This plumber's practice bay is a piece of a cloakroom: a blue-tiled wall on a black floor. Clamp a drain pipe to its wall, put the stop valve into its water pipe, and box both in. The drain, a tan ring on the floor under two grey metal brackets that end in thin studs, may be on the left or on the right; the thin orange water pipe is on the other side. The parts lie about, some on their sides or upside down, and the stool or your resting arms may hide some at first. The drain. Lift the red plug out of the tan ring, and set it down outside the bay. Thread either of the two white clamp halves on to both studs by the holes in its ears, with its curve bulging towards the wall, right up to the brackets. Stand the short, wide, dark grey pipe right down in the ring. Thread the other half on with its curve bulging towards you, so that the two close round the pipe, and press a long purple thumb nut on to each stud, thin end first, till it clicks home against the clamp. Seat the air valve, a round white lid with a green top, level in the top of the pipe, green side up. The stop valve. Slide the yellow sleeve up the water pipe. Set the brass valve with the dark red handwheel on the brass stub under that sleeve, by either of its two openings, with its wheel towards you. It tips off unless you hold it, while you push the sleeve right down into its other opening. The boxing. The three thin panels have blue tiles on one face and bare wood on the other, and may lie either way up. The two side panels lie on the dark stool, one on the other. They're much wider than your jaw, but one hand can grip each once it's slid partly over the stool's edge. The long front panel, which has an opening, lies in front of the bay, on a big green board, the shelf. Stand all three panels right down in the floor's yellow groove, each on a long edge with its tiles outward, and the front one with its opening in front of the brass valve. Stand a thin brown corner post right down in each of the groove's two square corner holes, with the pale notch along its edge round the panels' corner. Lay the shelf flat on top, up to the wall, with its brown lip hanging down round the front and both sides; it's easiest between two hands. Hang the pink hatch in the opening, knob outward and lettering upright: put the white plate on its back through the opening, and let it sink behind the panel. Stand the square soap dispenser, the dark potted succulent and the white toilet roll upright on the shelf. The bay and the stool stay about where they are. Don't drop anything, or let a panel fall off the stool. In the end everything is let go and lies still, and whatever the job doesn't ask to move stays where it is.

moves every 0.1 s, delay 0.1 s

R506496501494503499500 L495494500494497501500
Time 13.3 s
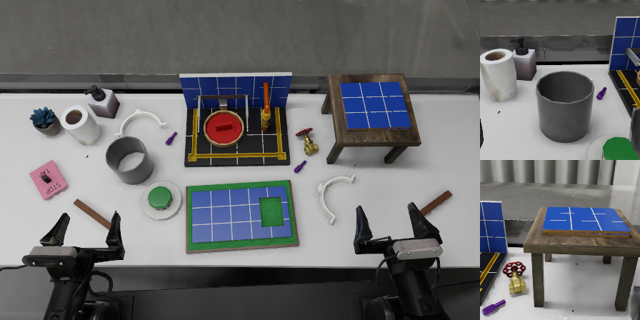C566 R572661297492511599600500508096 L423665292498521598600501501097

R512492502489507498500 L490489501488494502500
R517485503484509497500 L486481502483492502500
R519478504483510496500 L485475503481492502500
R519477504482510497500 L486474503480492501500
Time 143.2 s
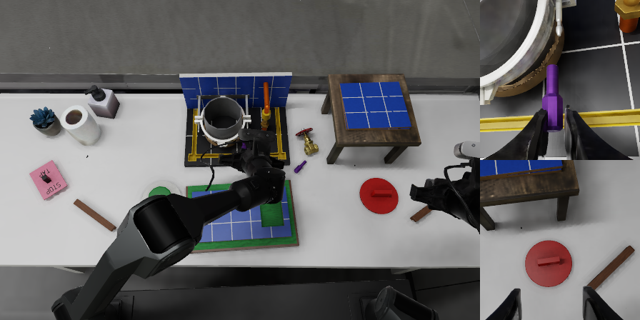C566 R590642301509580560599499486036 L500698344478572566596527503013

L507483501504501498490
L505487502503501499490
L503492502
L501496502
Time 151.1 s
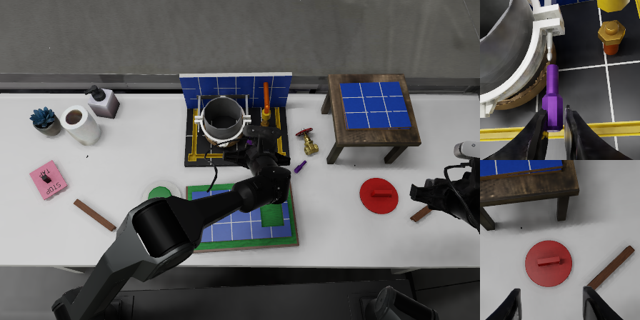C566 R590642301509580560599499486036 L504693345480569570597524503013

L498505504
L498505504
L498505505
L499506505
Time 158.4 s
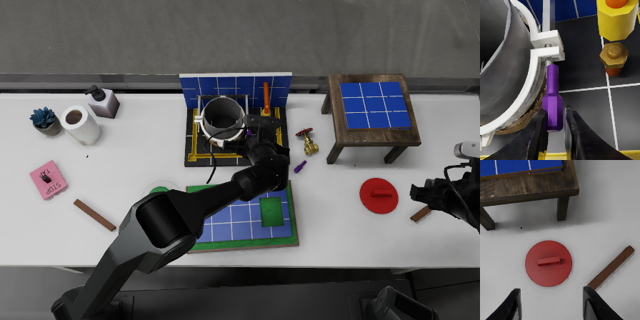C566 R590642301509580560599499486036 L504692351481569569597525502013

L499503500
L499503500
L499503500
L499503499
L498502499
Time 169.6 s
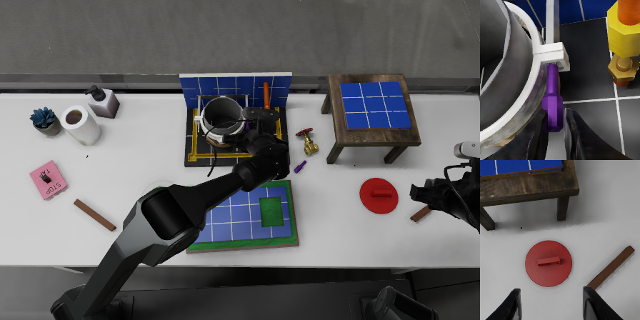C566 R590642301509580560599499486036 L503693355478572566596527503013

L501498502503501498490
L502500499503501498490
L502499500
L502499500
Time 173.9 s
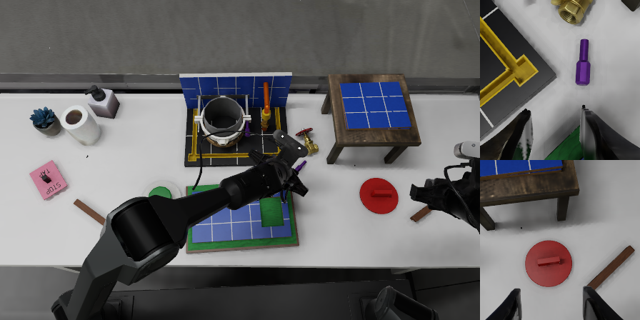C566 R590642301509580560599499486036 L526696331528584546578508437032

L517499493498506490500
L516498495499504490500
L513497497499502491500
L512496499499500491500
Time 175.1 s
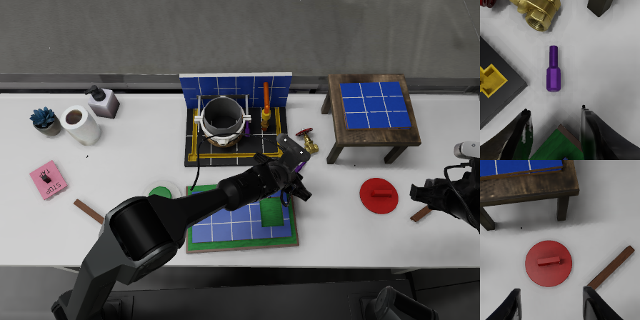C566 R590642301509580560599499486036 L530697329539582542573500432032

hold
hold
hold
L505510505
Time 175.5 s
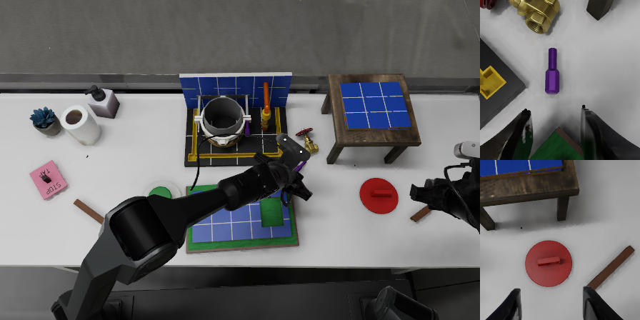C566 R590642301509580560599499486036 L530697329540582542574499432032

L509517510
L510519511500501500500
L509519510
L509516509
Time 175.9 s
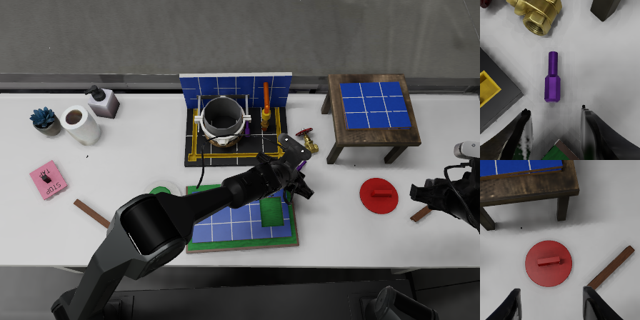C566 R590642301509580560599499486036 L532701331540582542574498433032

L509513509
L507508507
L506506506
L506506506
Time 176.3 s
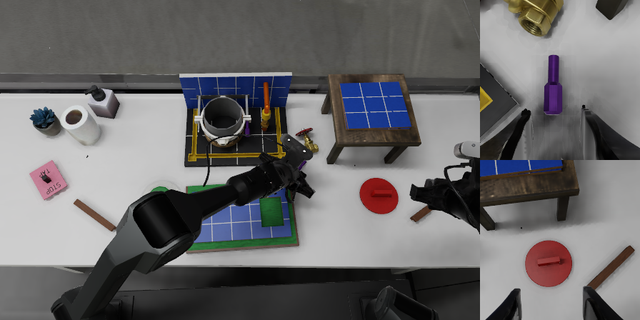C566 R590642301509580560599499486036 L534706333540582541574498433032

L506506506
L505506505
L505505504
L505505505
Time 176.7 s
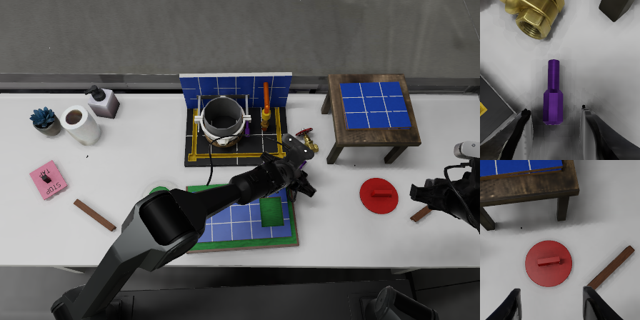C566 R590642301509580560599499486036 L535708334540582541574498433032

L505504504
L504501503
L503499503
L502499502
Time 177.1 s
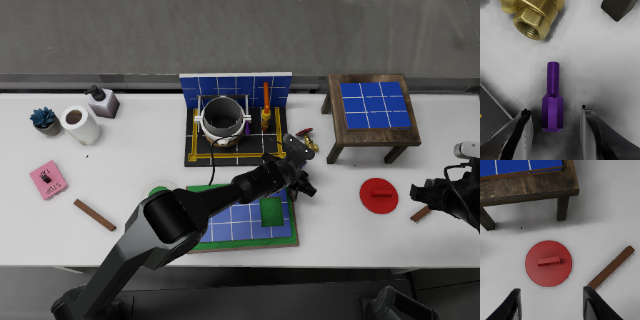C566 R590642301509580560599499486036 L536709335540582541574498433032

L502499502
L502499502501501500468
L501499502501501500468
L501499501501501500483
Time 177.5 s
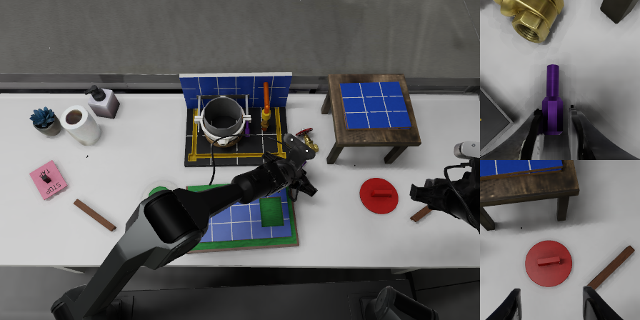C566 R590642301509580560599499486036 L536709335540582541574498432018

L500499501501501500489
L501499500500500500489
L500500500500500500489
hold
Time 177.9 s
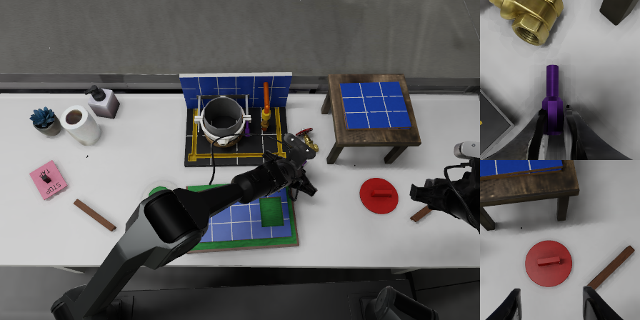C566 R590642301509580560599499486036 L537709336540582542573499432012

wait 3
L500490500
L499479500
L485468497499496501490
L471460495498492501490
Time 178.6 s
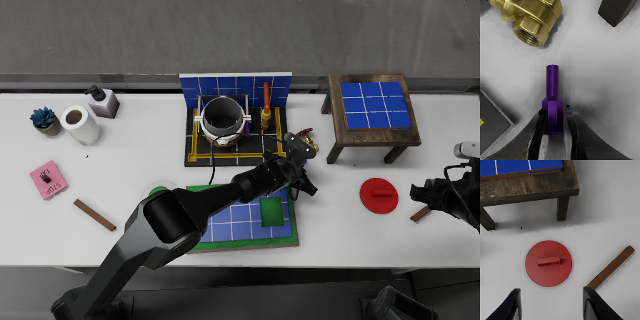C566 R590642301509580560599499486036 L536707335540582541573499432012

L461465492498489501490
L456475491497488502490
L455483490497488503490
L455487489497489503490
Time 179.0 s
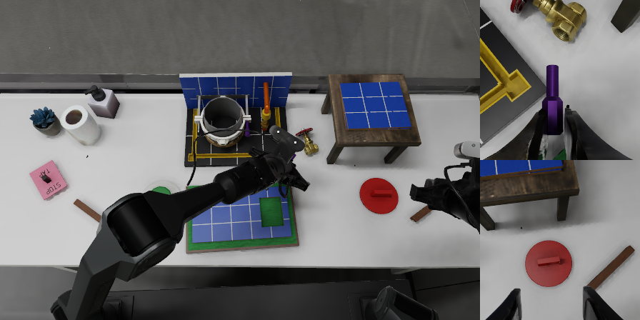C566 R590642301509580560599499486036 L526694333536582544580497440012

L455489488498489503490
L454490488498489503490
L468496492498492504490
L467499491498492504490
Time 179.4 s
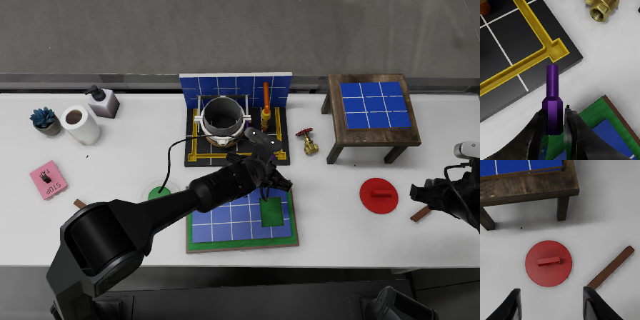C566 R590642301509580560599499486036 L515689329532583546586496449012

L462500488498491504490
L454500486497490505490
L465503491498493505490
L465505490498493505490
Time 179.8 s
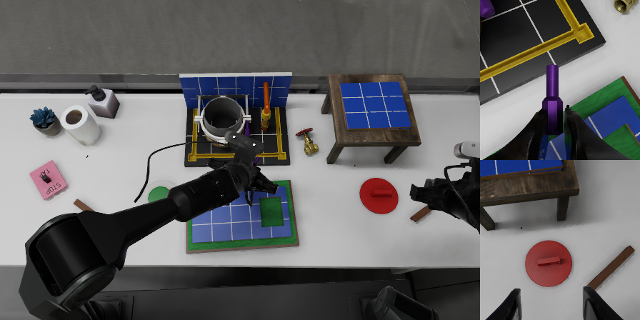C566 R590642301509580560599499486036 L504684325528583548590495457012

L460507487498492505490
L454506484498490505490
L465508489498492505490
L465509487499493506490
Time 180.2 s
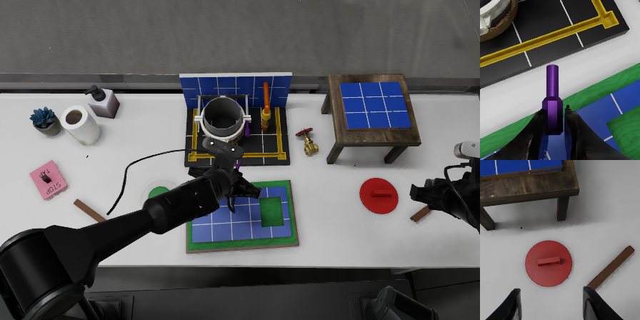C566 R590642301509580560599499486036 L495682321525583550593494464012

L461511483499494508490
L454512479499493509490
L465513485499495509490
L465514484500496510490
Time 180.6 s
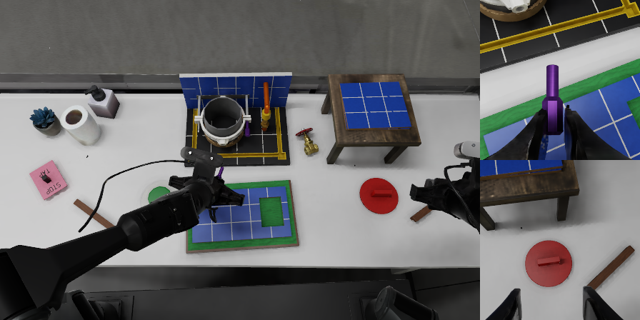C566 R590642301509580560599499486036 L485680316522582552595494470012

L462515481501497511490
L455516477501497512490
L465516484501497511490
L463516486502496512490
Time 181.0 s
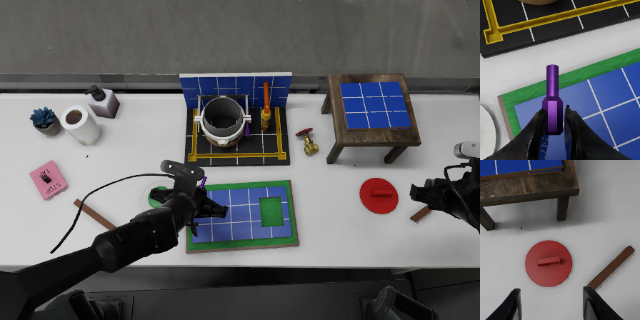C566 R590642301509580560599499486036 L474679309518581556596496473012

L458517486503496512490
L450518484504495513490
L466518504502492512490
L485516524500489510490
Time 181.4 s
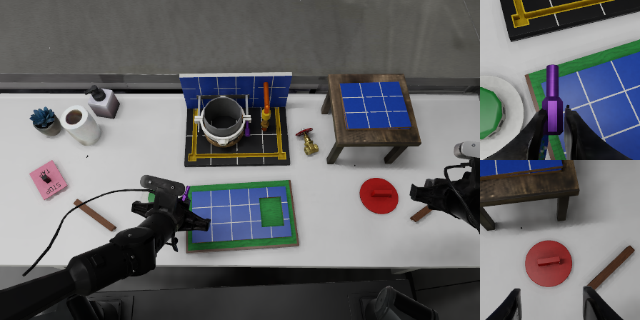C566 R590642301509580560599499486036 L466680304516579560597499476012

L499515537498488509490
L503518542497488508490
L503522542497489507490
L503525541496489506490
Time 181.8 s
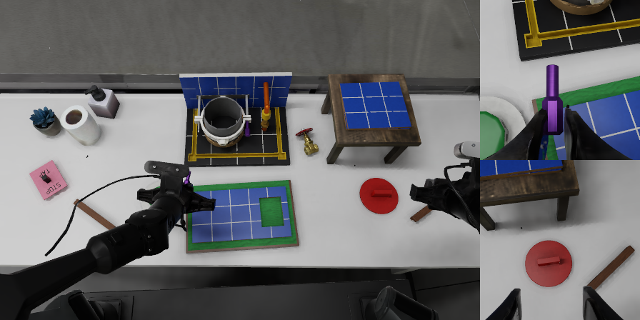C566 R590642301509580560599499486036 L467680313510578561599499485012

L499522528497493507490
L497523528497493507490
L496526532496492506490
L496527536496491505490
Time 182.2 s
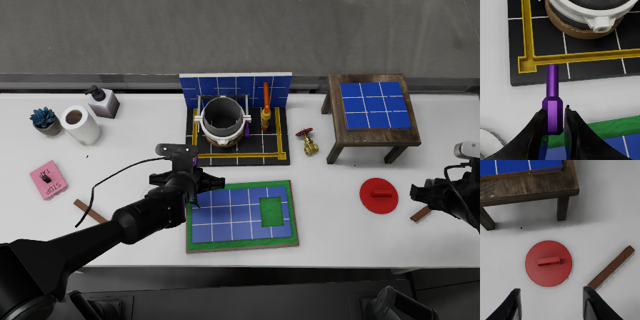C566 R590642301509580560599499486036 L471683325507579560600496494012

L494524527497493506490
L492522522497495506490
L491521520497496506490
L490519519497496507490
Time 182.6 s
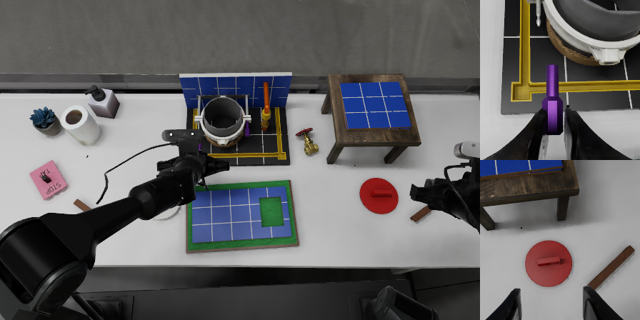C566 R590642301509580560599499486036 L473687335505580560600494499012

L490519516497497507490
L490518512497497507490
L489517510497498507490
L490516508498498507490
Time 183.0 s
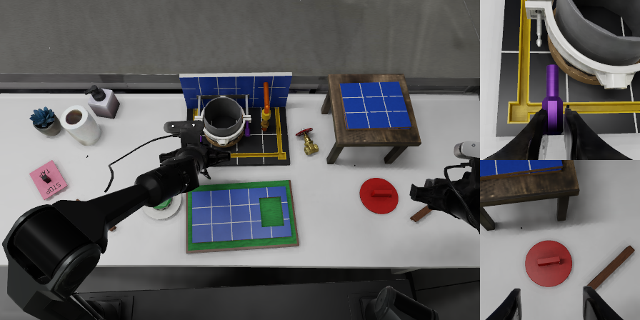C566 R590642301509580560599499486036 L473689341504580559600494501012

L490515508498498507490
L490515508497498506490
L490514508498498506490
L490514505498498506490
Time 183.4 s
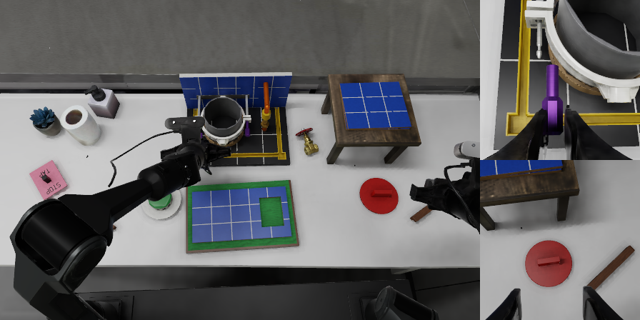C566 R590642301509580560599499486036 L473690344504580559600494502012

L490514501497498506490
L490513500498498506490
L490512500498498507490
L490512499498498507490
L490512499498499507490
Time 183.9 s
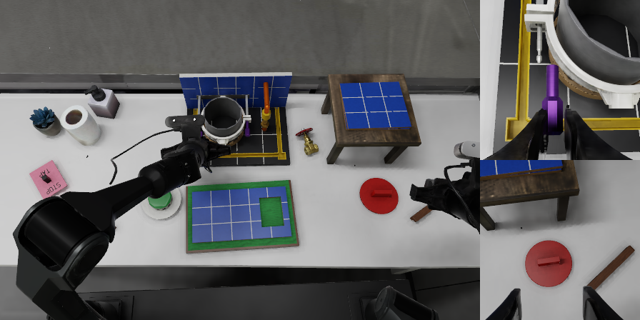C566 R590642301509580560599499486036 L473691345504581559600494502012

L490509499498499506490
L492506499499499504490
L495503499499499503490
L497501500
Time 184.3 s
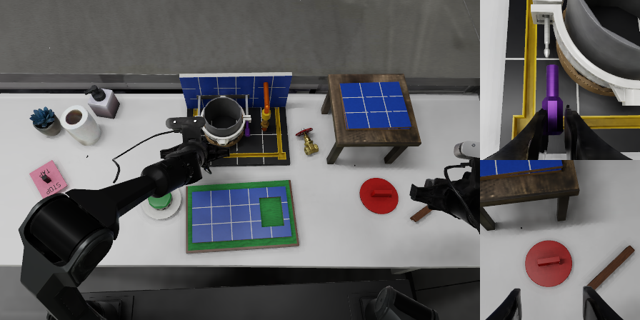C566 R590642301509580560599499486036 L472693344500582558600498502012

L498501500
hold
hold
hold
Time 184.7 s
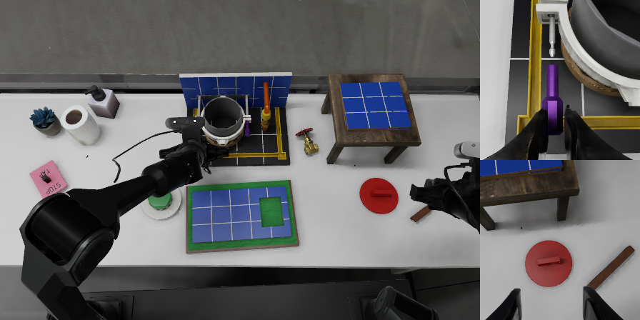C566 R590642301509580560599499486036 L471693345499582558600499503012

L500500501
L500500502
L499501503
L498501504
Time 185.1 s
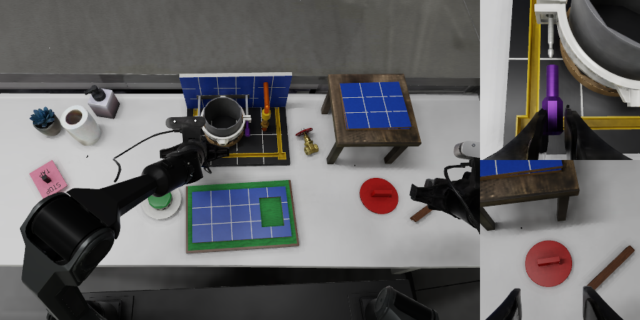C566 R590642301509580560599499486036 L471693345499582557600499503012

L499501503
L500500502
hold
hold
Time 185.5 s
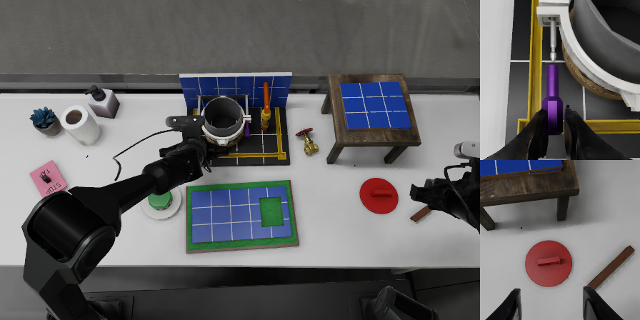C566 R590642301509580560599499486036 L471694346499582557600499503012

hold
L500499502
L500499503
L500499504
L500500504
L500500503
L500500503
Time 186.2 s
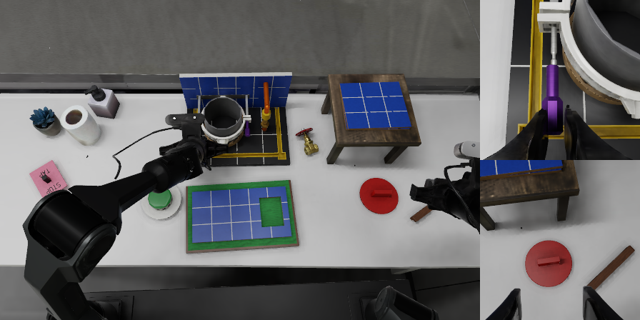C566 R590642301509580560599499486036 L471693347499582557600499503012

L500499505
L500499506
L500499507
L500499508
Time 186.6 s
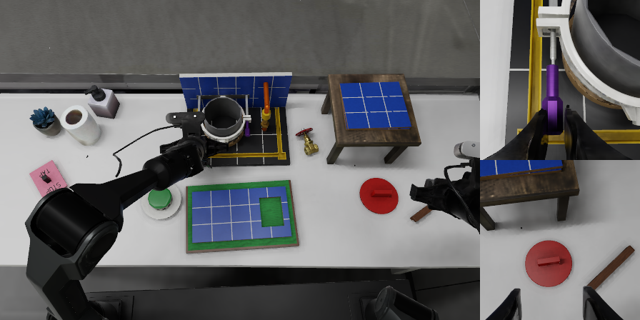C566 R590642301509580560599499486036 L471694348499582557600500503012

L500499508
L500499508
L500498505
L500498502
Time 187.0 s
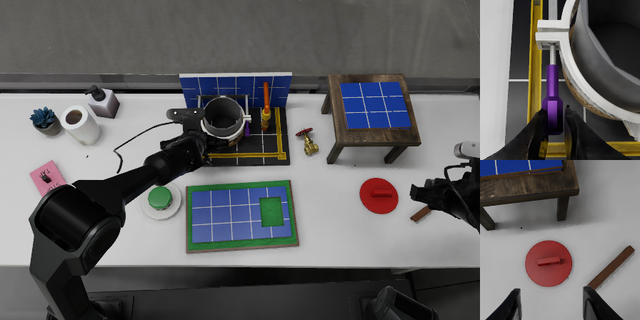C566 R590642301509580560599499486036 L471694351499582557600500503012

hold
hold
L500498504501500499490
L500498508
L500496511
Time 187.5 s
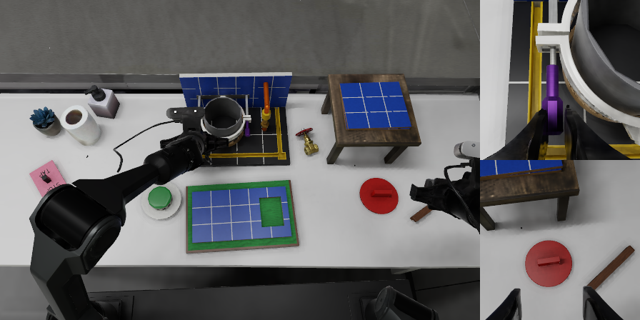C566 R590642301509580560599499486036 L471694351499582557600499503012

L499495512
L500493512
L500490512
L500488512
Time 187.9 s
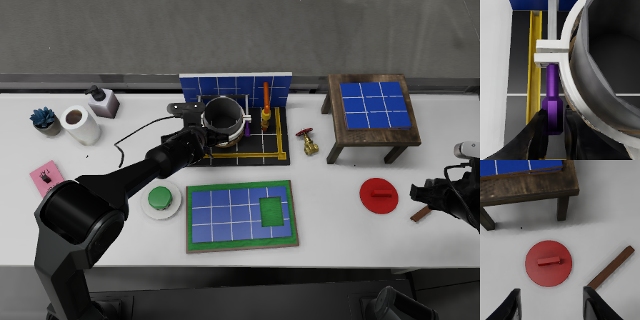C566 R590642301509580560599499486036 L471694354499583556600499503012

L501487513
L501487512503500498490
L501487511504500498490
L501487512505500497490
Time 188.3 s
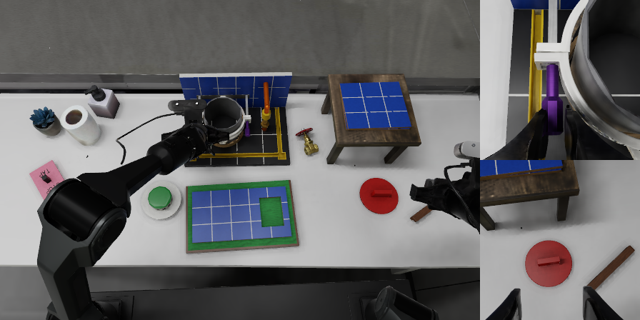C566 R590642301509580560599499486036 L471694354497584554600501504013

L501487512505500497490
L501490509505500497490
L501492507505500497490
L501493505505500497490
L500495503504501498490
L500496501504501498490
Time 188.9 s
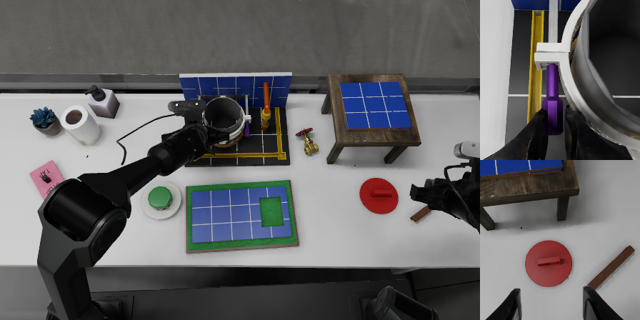C566 R590642301509580560599499486036 L471694354497584555600501504013

L500497500503501498490
L500497500503501498490
L500497500
L500497500
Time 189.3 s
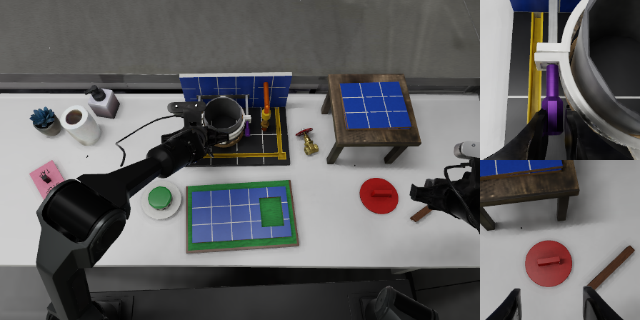C566 R590642301509580560599499486036 L471694355498582557600500504013

L500497500
L500497500
L500497500
L500497500
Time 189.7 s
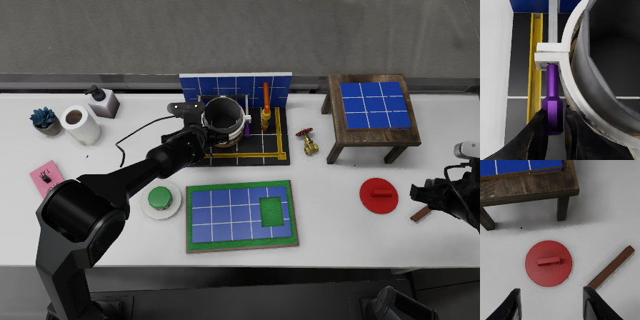C566 R590642301509580560599499486036 L471694354498582557600500503013

L500497500
L500497501
L500497501
L500497501
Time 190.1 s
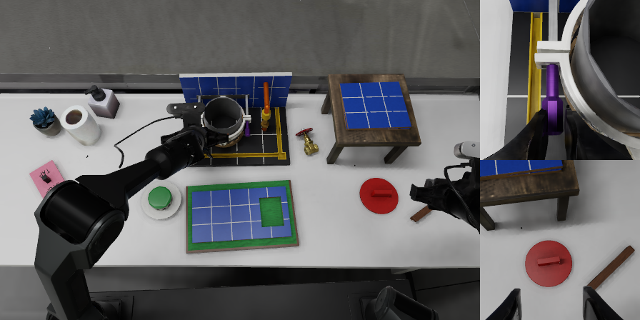C566 R590642301509580560599499486036 L471694354499582558600499503013

L500497501
L500498501
L500498501
L500498501
L500498501
L500498501
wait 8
L500499501500500500514
L500499501500500500507
hold
L503505498
L503508496
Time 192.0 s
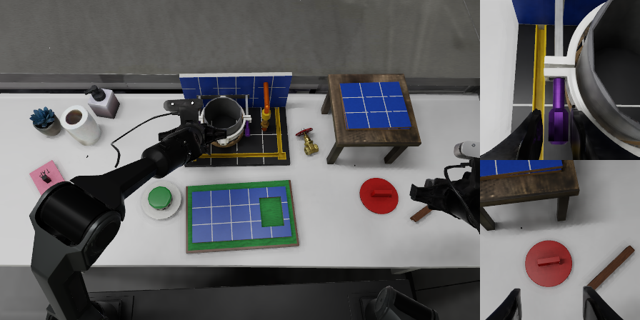C566 R590642301509580560599499486036 L470691356499581559600498504020

L503508496
L502507497
L502499491
L502490486
L502482473497502499500
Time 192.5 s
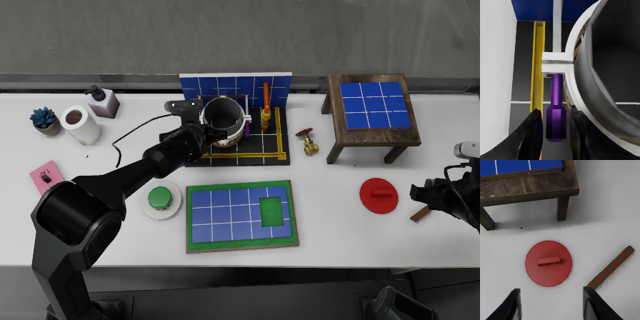C566 R590642301509580560599499486036 L470692355499581558600498504020

L503476464496505498500
L505482457493509496500
L508491454492511494500
L508498462493510494500
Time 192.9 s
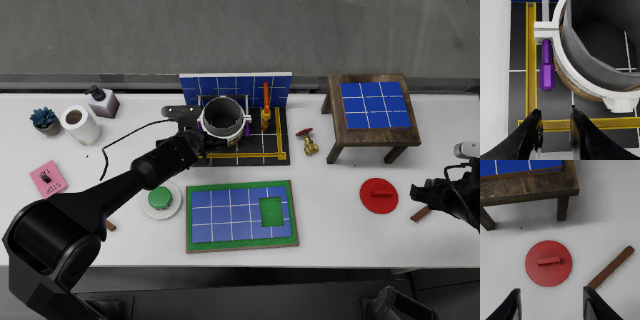C566 R590642301509580560599499486036 L471685344505584554600495498020

L511499463494512491500
L515497462496513489500
L514496469498512489500
L514497470500511487540
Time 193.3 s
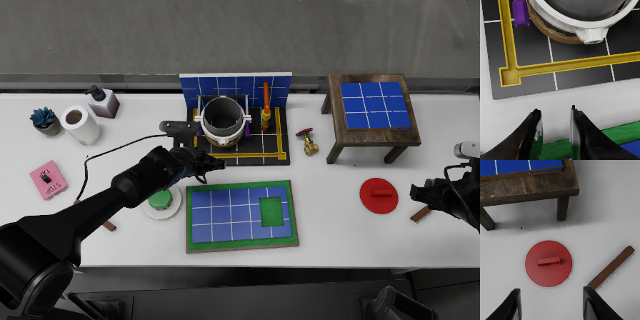C566 R590642301509580560599499486036 L473684332516587546598488487020

L516497468501512484540
L501503470507508486540
L486507475512503490529
L482507488511498494516
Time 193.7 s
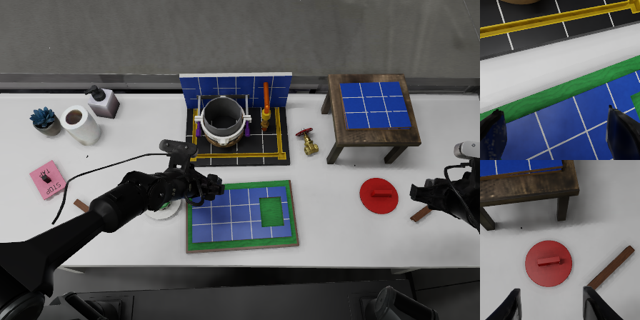C566 R590642301509580560599499486036 L477683317537583542592473470072

L473509496510494500505
L465512498509491504500
L457517497509489507500
L454518494508489508500
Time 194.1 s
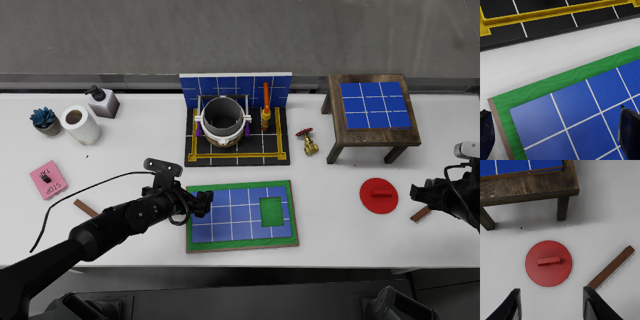C566 R590642301509580560599499486036 L471684312539578550591475468082

L455517494508489508500
L459515494507490508500
L472511499505493506500
L475510500503493506500
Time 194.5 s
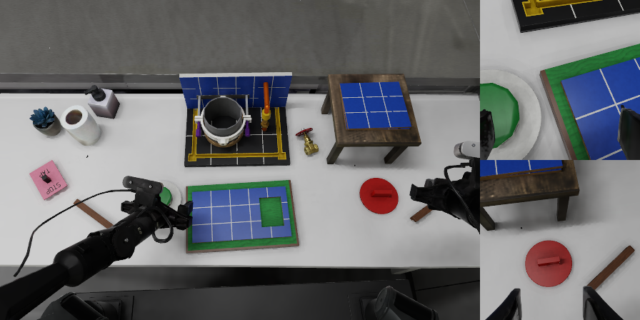C566 R590642301509580560599499486036 L459689307528576558595485473082

L476510500502493507500
L474511498501493508500
L476512498500493507500
L478511499500494506500
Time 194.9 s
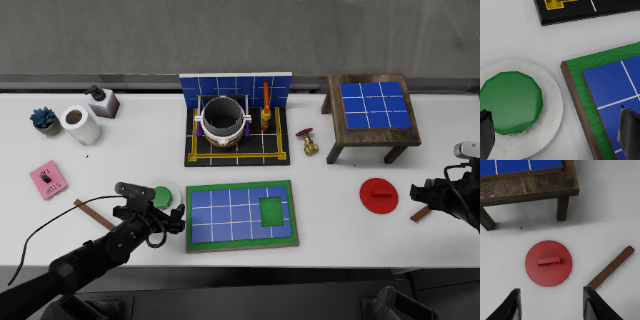C566 R590642301509580560599499486036 L453690306523576561597490476082

L480511499500494506500
L481510499500494506500
L482510499500495506500
L482511499499495506500
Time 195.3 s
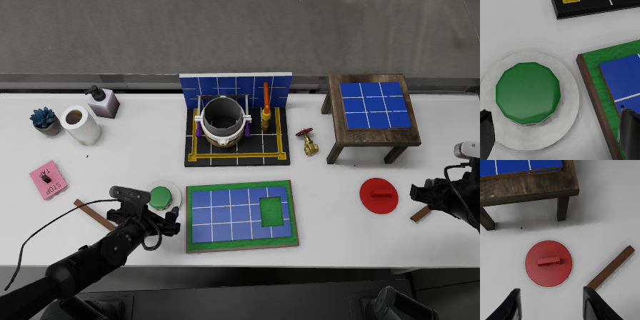C566 R590642301509580560599499486036 L450691305519576562597493478082

L483511499499495506500
L485510500499495505500
L487508500499495504500
L489508501499496503500
